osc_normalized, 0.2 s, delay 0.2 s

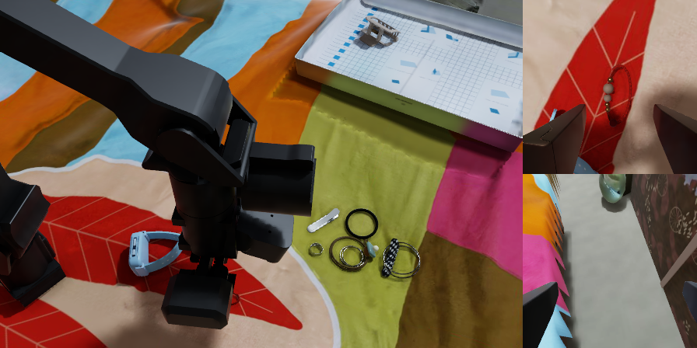R 357 -470 293, 76 2 -65, 3 -100 0, 86. L 140 257 76, 1 -2 -100, -83 -56 0, 46. Camera -42 31 549, 52 45 -72, 66 -75 0

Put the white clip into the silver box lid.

[0.000, 0.000, 0.000, 0.000, 0.000, 0.000, -1.00, 0.322, -0.088, -0.042, -0.058, -0.241, 0.267, -0.08]
